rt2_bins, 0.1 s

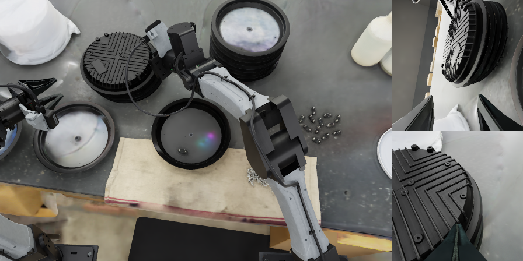R 542 100 102, 58 64 -50, 75 -66 2, 0. L 395 331 134, 73 -65 -23, -37 -9 -93, 45. Camera -33 -28 840, 42 0 -91, 4 -100 2

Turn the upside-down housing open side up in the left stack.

0 127 129 128 128 128 127 255 128 128 128 128 128 128 136
